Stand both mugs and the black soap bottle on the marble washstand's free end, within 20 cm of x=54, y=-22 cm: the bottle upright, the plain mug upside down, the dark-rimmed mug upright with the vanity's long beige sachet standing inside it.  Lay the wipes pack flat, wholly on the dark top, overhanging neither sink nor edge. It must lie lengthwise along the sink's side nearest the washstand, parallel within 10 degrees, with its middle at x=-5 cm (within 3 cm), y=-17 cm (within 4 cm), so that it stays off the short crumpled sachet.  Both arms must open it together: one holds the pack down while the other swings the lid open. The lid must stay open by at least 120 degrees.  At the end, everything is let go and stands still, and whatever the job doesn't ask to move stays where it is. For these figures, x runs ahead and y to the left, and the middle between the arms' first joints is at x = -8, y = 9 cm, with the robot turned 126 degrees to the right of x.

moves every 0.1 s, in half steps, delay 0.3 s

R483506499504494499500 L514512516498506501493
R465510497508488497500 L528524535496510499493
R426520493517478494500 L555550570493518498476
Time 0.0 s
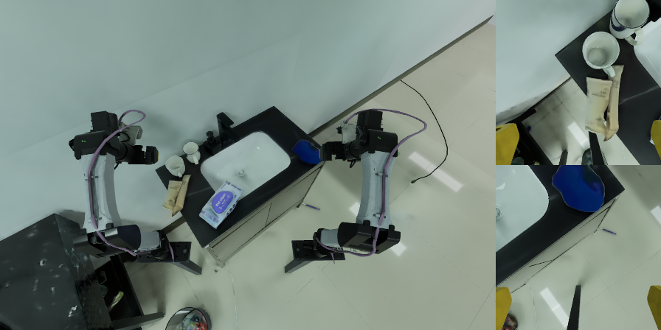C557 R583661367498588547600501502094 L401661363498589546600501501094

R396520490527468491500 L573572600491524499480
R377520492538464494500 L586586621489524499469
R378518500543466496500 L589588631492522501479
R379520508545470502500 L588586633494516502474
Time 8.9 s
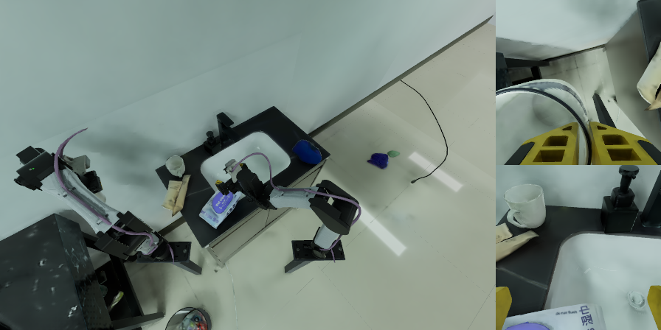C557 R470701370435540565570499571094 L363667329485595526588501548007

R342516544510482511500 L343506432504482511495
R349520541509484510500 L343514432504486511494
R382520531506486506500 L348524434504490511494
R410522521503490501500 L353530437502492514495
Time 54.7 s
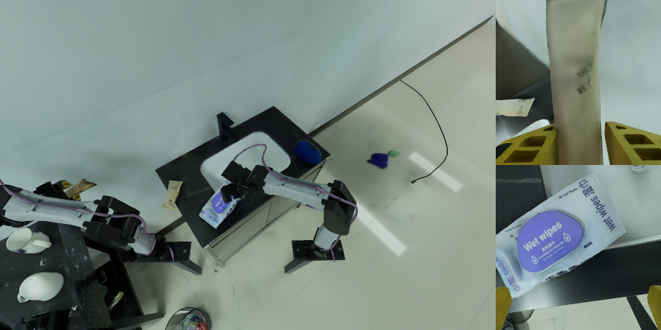C557 R485703348478593528594512531094 L349663328491569572444437553029

R461564502506612473500 L405458435548428440490
R481554500510594473500 L401460429553430438490
R501544497512578473500 L398462426557432437490
R528526495510552473500 L398468426562436438490
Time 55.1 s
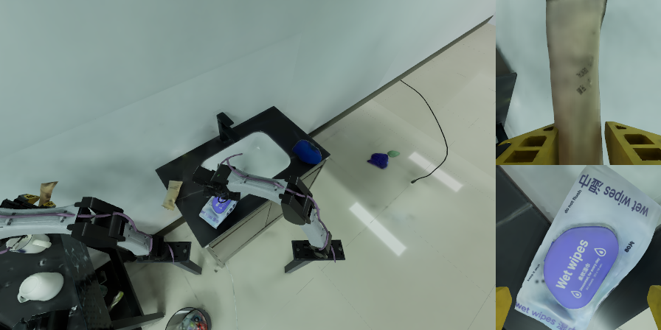C557 R469713350498596529598508480094 L333657316477560577416448515029

R539510498507532477500 L396470427562440439490
R547506495505516477500 L414476442557452450490
R537504496504508480500 L431478456548462459490
R528506497503504484500 L463480478535476474490
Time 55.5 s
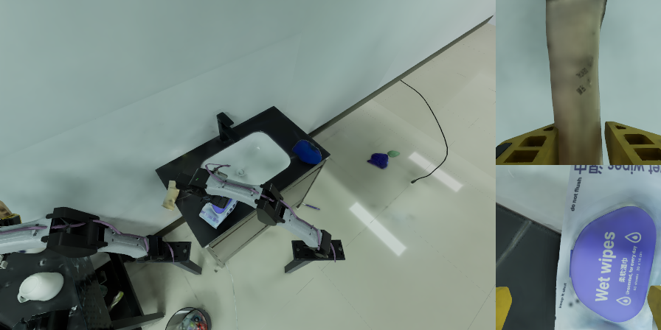C557 R464718350511595530587505452094 L315655303464548580407474474029

R525506498503502484500 L483480493524486484490
R520508498502500487500 L494482500516494491490
R514510498501500489500 L498486501513496494490
R508508497500500494500 L500488500509498495490
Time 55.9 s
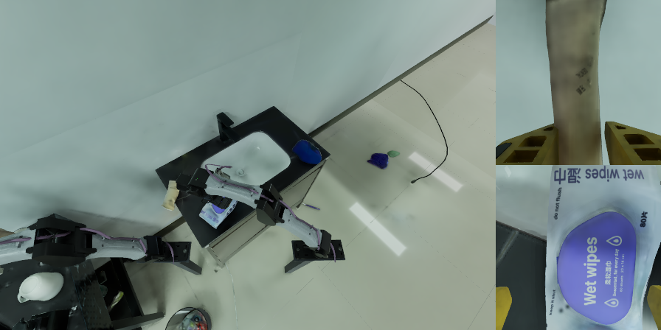C557 R468717350517594531586502448094 L307654297458541581410494456029

R501504497 L500492500509498495490
L500494500508498497490
R498498501
hold
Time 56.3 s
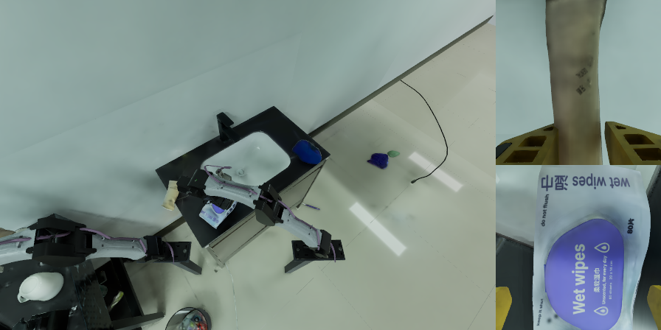C557 R469719350521593531586498448094 L307653297458539582411496456029

hold
hold
hold
hold
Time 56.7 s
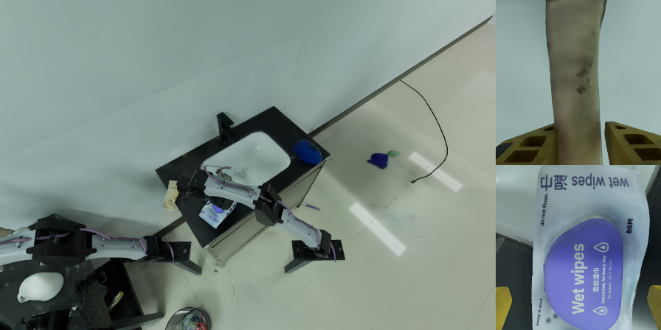C557 R469718350521593531586498448094 L307652297457537582411498455029

hold
hold
L503496501
R498496501 L503496501
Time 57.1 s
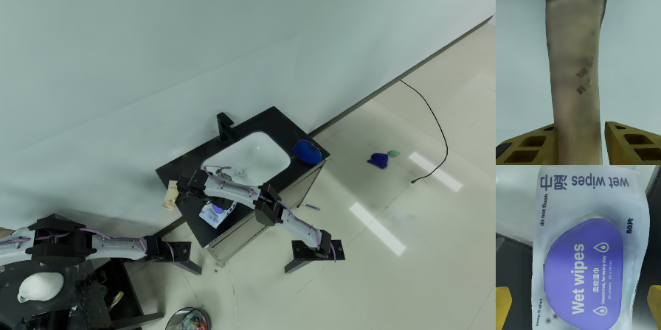C557 R469719350521593531586498448094 L306653297458537583411499455029

R498494501 L503496501
R498494501 L502496499
R500500500 L502498493
R499504498 L500498487498496501490
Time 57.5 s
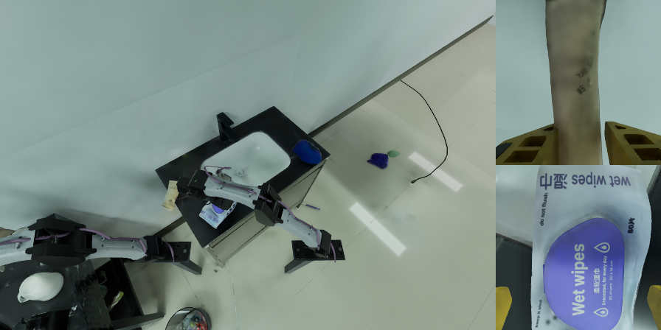C557 R469719350521593531586498448094 L306653297457537582411499454029

R501514497 L498500473497492499490
R503520495 L496500461495490497490
R499518496 L493502454495486497490
R493508498503500508500 L492504450495486497490
R487498500504500511500 L489514449496484493490
R489494499504500511500 L487516447494484494490
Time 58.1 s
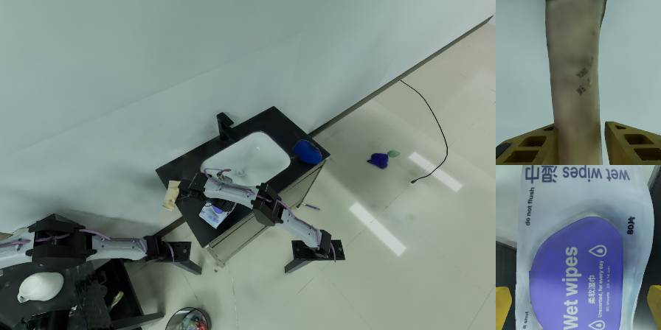C557 R471726349525592529585493448094 L306652291453537580414498450029

R489492499503500509500 L482516447493484492490
R489492499503500508500 L482518445492484494490
R489492499503500508500 L482528451491486492490
R491494499502500506500 L483540455492488490490
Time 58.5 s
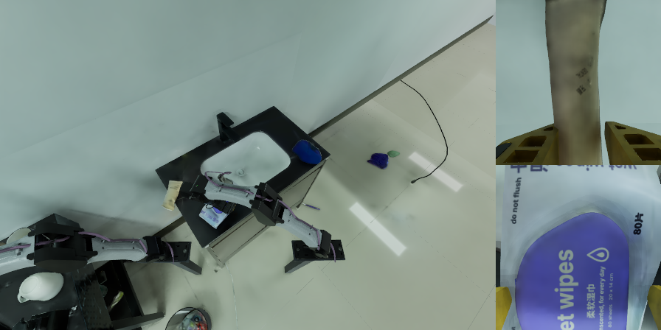C557 R471728349524592530585495448094 L306652285448538576417499444029

R495496497 L484562470492492490490
R495496497 L483584480492496488490
R495498497 L484600489490500489490
R495498497 L487590494485502494490
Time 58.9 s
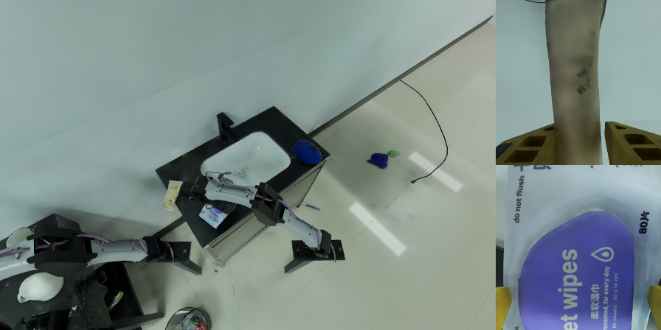C557 R471729349522593530586496448094 L305655279444541572421499439029

R495498497 L489580497482504497490
R495500497 L491574499481504500490
R495498497 L492560501482504502490
R495498497 L491550503484506503490
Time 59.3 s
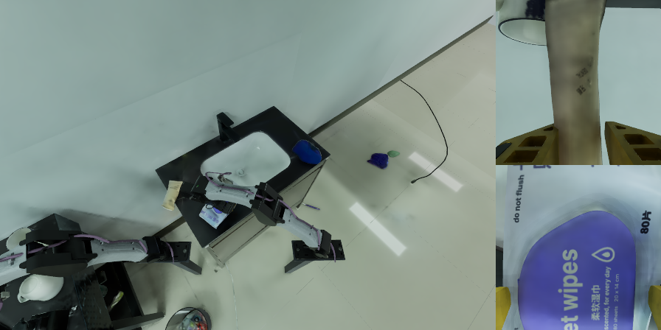C557 R471729349522593530586496448094 L304669277447545572421505439029

R495498497 L493532504484506503490
R495498497 L493522504487504504490
R495498497 L496518506490504501490
R495498497 L497514505492502501490
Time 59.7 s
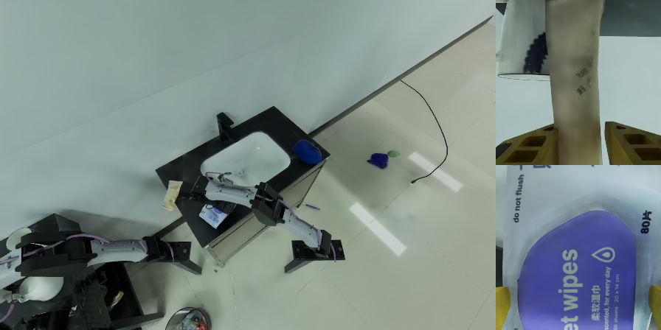C557 R471729349522593531586497448094 L303677277448548571420502440029

R495498497 L497506505492502501490
R495498497 L497506505492502501490
R497498497 L500504506492504501490
R497498497 L500504506494502500490
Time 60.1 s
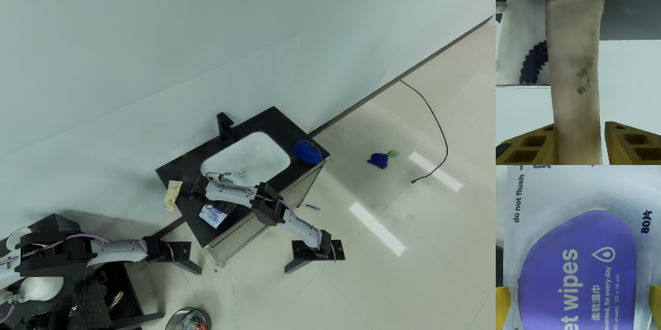C557 R471729349522593531585497448094 L303679277448548570420501440029

L500502506494502500490
hold
hold
hold
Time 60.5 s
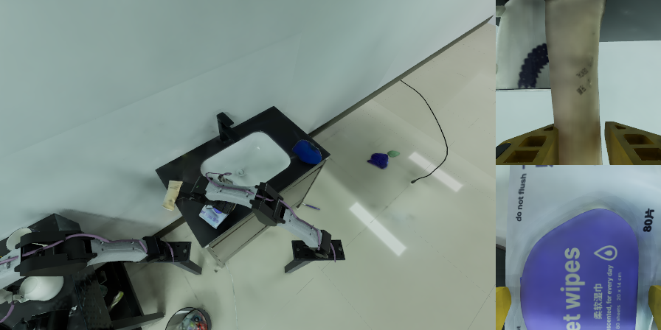C557 R470729349521593531585498448094 L303680277449550570419500441029

hold
L500496500
hold
hold
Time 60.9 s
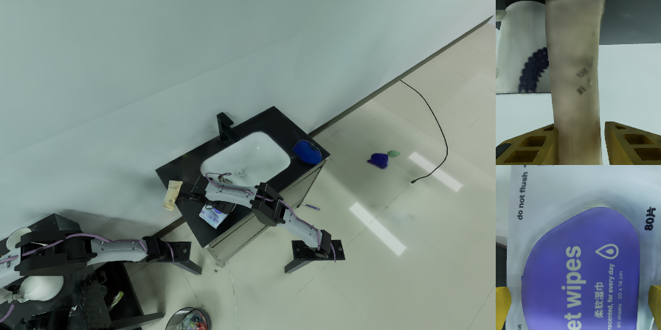C557 R470729349521593531586498448094 L303680277449551569419500441029

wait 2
L498490501
L498482501
L497458503
L493438504
L494418508
L500418513504500492490
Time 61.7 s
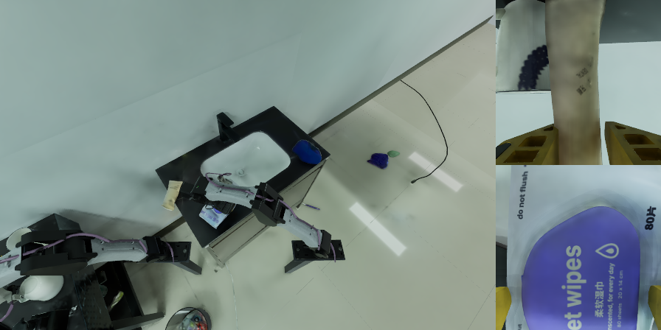C557 R470729349521593531586498448094 L302676277448551569419497441029

L502428518508500487490
L503444522511502482490
L506474542517506480490
L509490558519510481490
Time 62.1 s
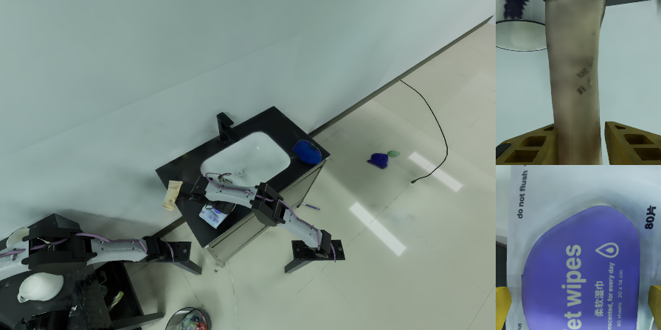C557 R470729349521593531586498448094 L302656279445549567419488442029

L511506577524516484490
L509500584525518492490
L509496571522516497490
L506482557518512503490
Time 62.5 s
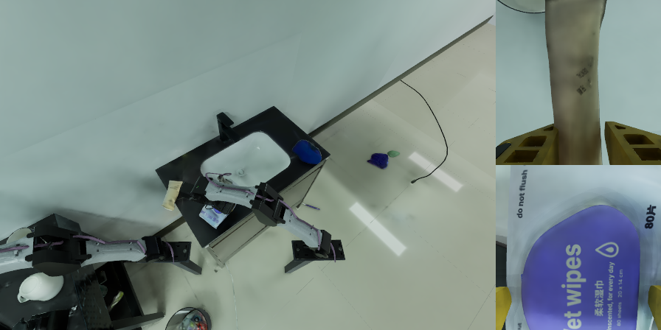C557 R470729349521593531586498448094 L303653287450549571416493446029

L502476531513506506490
L499482515510502505490
L497490505509502501490
L497494503508502499490
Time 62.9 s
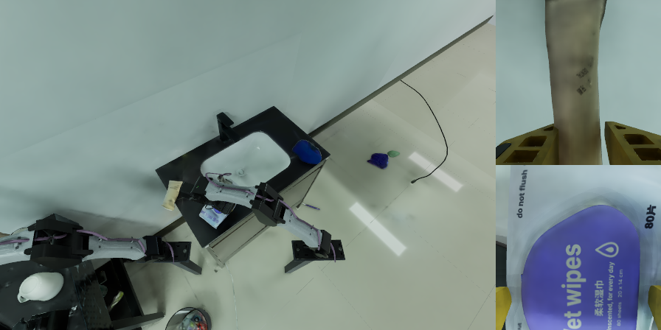C557 R470729349521593531586498448094 L304653296457545578412498452029

L497494503508502499490
L497494503508500499490
L496498501506500498490
L496500499
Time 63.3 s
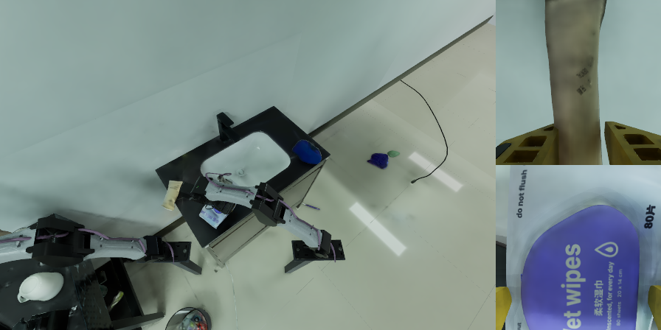C557 R470729349521593531586498448094 L304652297456543579412498453028

L496502499
L496504499
L495508497
L495508497
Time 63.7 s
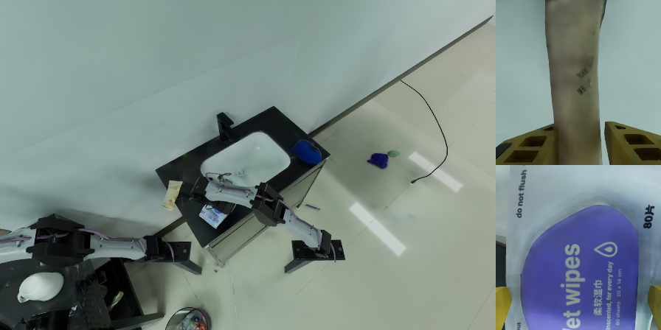C557 R470729349521593531586498448094 L304651297456542580412498453028

L495508497
L497508499
L500504500
hold
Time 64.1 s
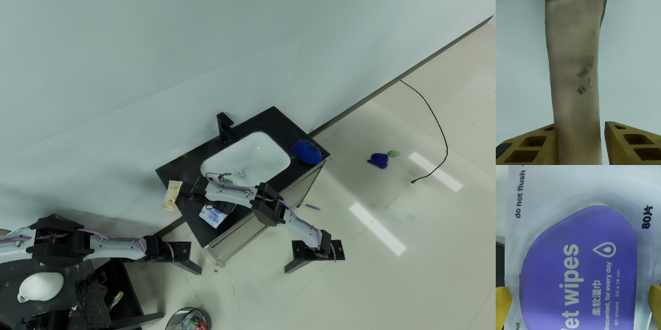C557 R470729349521593531586498448094 L304652297456542580412499453028

hold
L502510499
L500516500
L501538502497500499490
L501548502494500502490
L501556504491500503490
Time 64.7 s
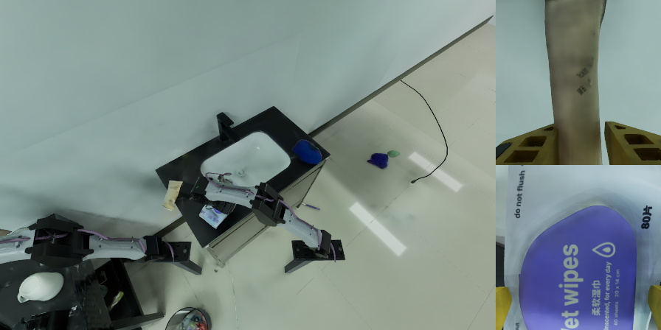C557 R470729349521593531586498448094 L304653297457542580412501453028

L502550506486500509490
L502550506483500512490
L499552504481500513490
L498552501480500511490
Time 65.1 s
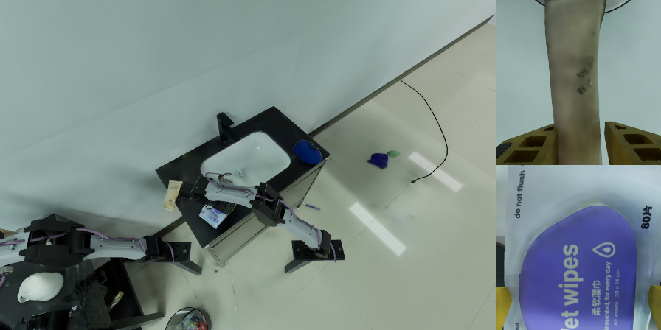C557 R470729349521593531586498448094 L303666298460543581412508453028

L496550499480500511490
L496540499483500512490
L497530499485500511490
L497514499485500513490
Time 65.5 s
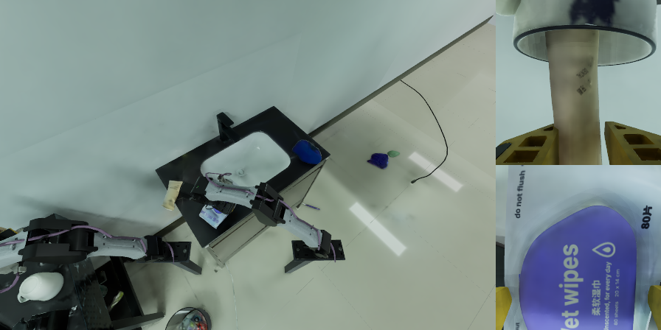C557 R470729349521593531586498448094 L304678299462547579412507453028

L499504498487500513490
L502496499487500511490
L504490501489500510490
L504486501490500509490
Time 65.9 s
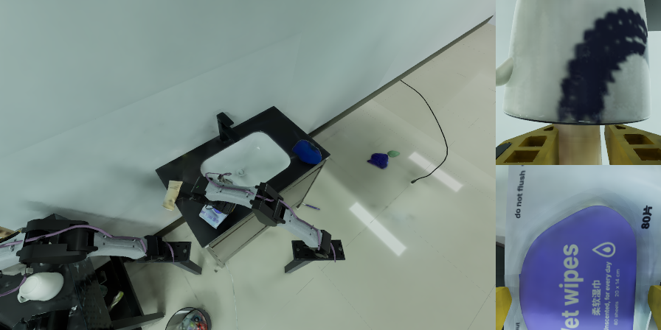C557 R470729349521593531586498448094 L303683298461549578412505453028

L506486500490500509490
L507486502490500508490
L506486500492500507490
L504486501492500507490
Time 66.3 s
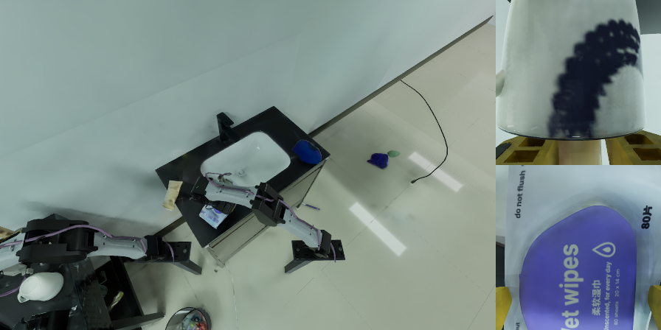C557 R470729349521593531586498448094 L303684298461549578412504453028

L502492499496500506490
hold
L500506500
L500504500
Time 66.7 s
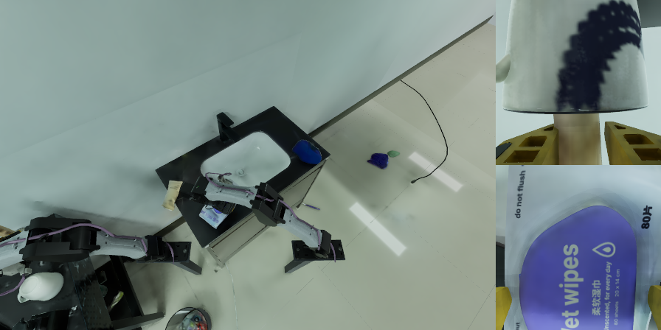C557 R470729349521593531586498448094 L303681298459551576412499453028

hold
hold
hold
R499500503501500502467 L500502500500500500534
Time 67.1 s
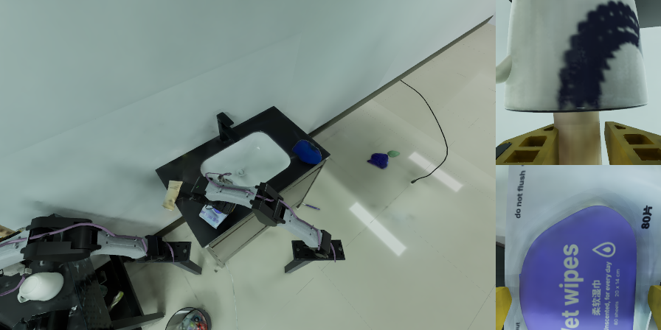C557 R470729349521593531586498448094 L303682298459551576412499453028

R501502502500500500467 L500500500500500500534
R504500499499500498481 L500500500500500500524
R504500499499500498487
R504500501499500498487 L505492490
R504502501499500498487 L510484480
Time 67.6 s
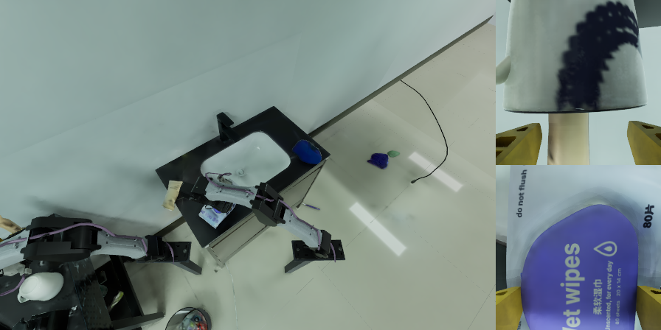C557 R470729349520593531586499448075 L303682298459551576412499453061

R502494499499496498490 L522466459
R499488498499492498490 L531448439
R492488496499480498490 L540438424
R485488494500470500490 L549446425504500494500
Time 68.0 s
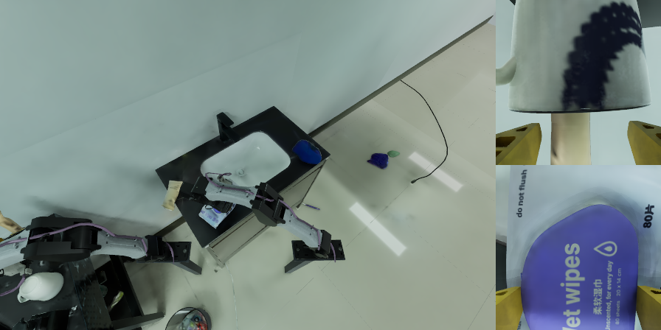C557 R470729349520593531586499448075 L305679296459552575411497454061

R475488494500456500490 L573468446510502491500
R467488490501448502490 L594486465511500488500
R456488487501438502490 L614490502505506496500
R449490485501430504490 L626476532496512508500
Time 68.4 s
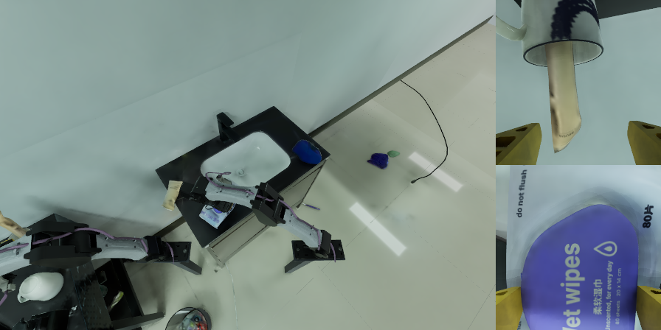C557 R469728349518593532591497458075 L311670283455552572413492452061

R442490485502424506490 L623452579482530527489
R438490485500420506490 L612446608471544539489
R436490483500418506490 L599460627466558545486
R431490483500416506490 L593476634464566545492
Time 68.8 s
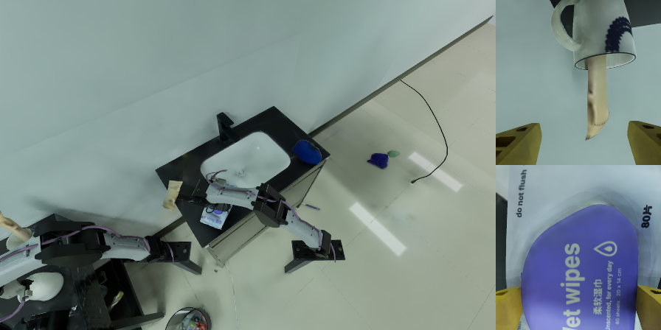C557 R465728347511593535598495482075 L327668286457553573411488456057

R432490480500416506490 L588494620468572542488
R434490478500418506490 L585504611468574542492
R439490476498422507490 L584514601471576541489
R444490476498426507490 L586520594475578540493
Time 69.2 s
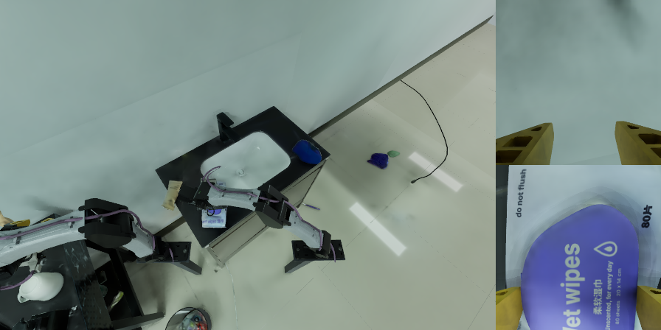C557 R459728346498593536598495518075 L343660309468556576409459492040

R448492477498434507490 L585524586477580539490
R453494478498440507490 L583526580479582539494
R460496482498454507490 L583532572483584537491
R465498484498464507490 L582534563487584536494
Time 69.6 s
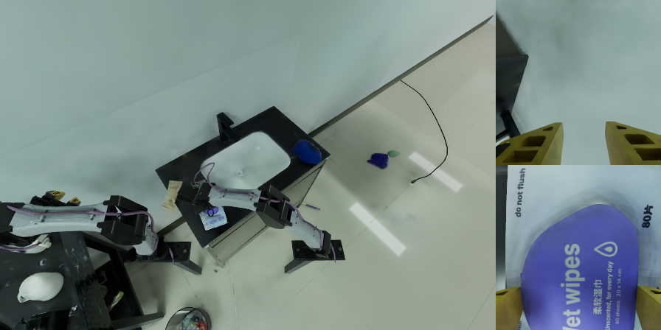C557 R453728345486594532586496551075 L359662330492562578430441540025

R473498488500474506490 L581540555489584535491
R477498489498482507490 L581542549492586534494
R480498490499488509490 L581546543494588534493
R480498492499490509490 L580548537496588533500
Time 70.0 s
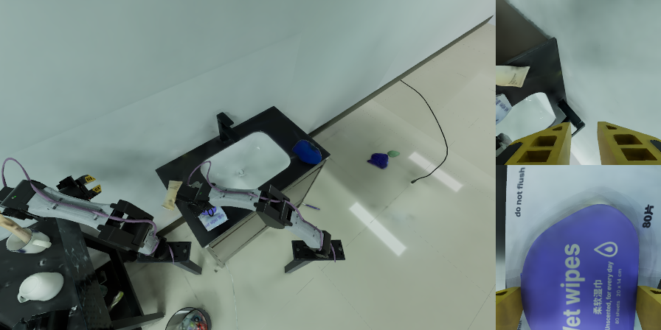C557 R450728343482594529578496563075 L373666342517567572467435568014

R480498492499492509490 L577552529497590530500
R483498493498492507490 L575558524498590526500
R483498493500494506490 L571564519499592523493
R485498494500496506490 L570566515501594521493
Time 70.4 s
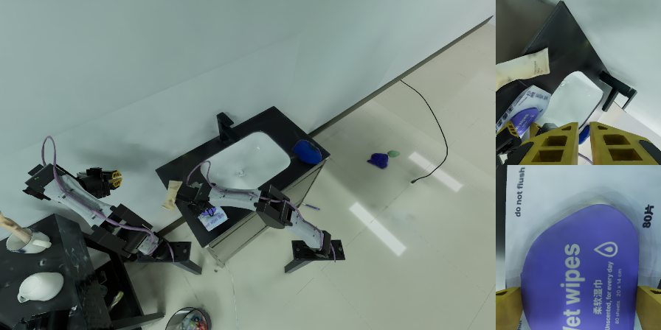C557 R450728343481594528576496564075 L387671349535571561508433574007

R491498497 L569566511502594520500
R493498498 L566566510504594518500
R494498500 L564568508504596513500
R494496500 L558568510506596511500
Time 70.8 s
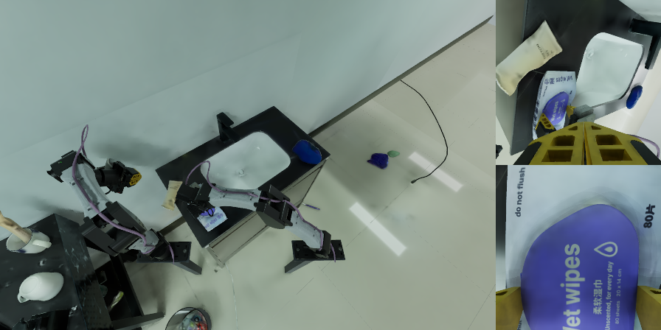C557 R449728342479594527575498566075 L400680353552576540549435559000

R496496499 L557572513506596506500
R496496501 L556572517508596504500
R497498505 L558578523509598501500
R500496506 L556580530510598499500
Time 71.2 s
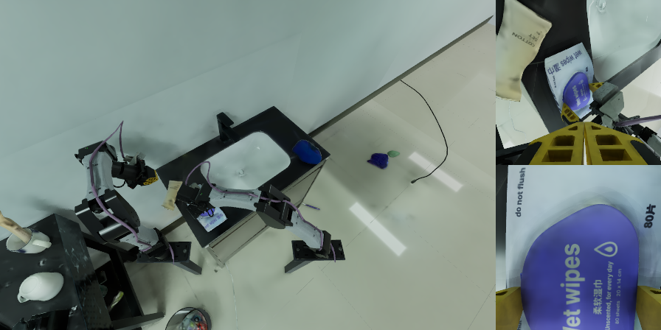C557 R448729342478594526574499567075 L412690355561578512574438526000

R500496506 L557586538511592496500
R500496506 L557590540513588496500
R500498506 L547588527509566495500
R500498506 L537584515508546497500
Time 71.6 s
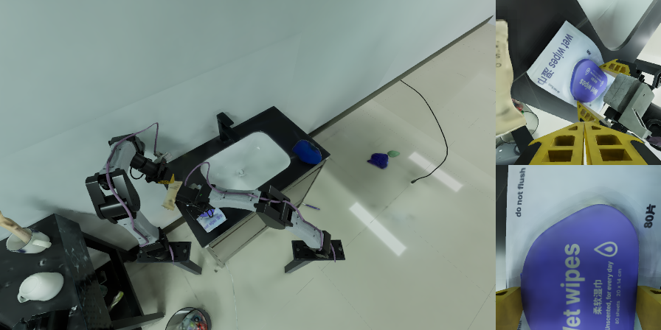C557 R448729341478594526574499567075 L425705360560577479575437481000

R500498506 L522574503506524498500
R500498506 L517574494502512499500
R500498506 L514564491
R500498506 L513556494
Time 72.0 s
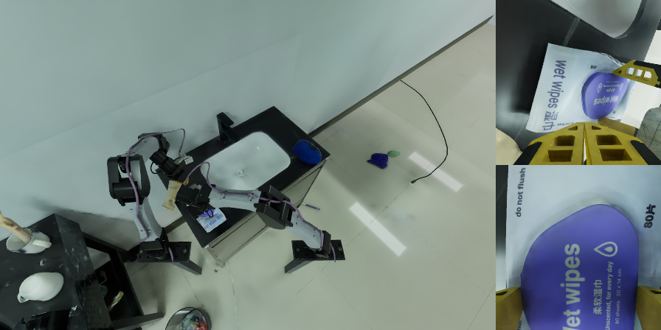C557 R448729341478594526574499567075 L433715363555578469567437460000

R499498504 L508538497
R499498503 L501524497494498500500
L501516496491498499500
L499514492489498499500
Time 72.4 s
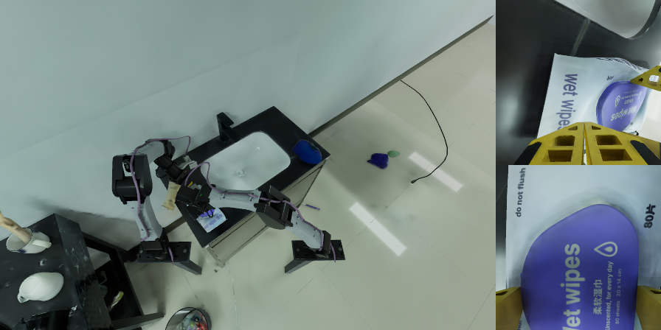C557 R448728341478594527574499567075 L435722362554579470566438456000

R499498503 L501512489487498500500
L501512489487498500500
L499510490489498499500
L499504492492498501500
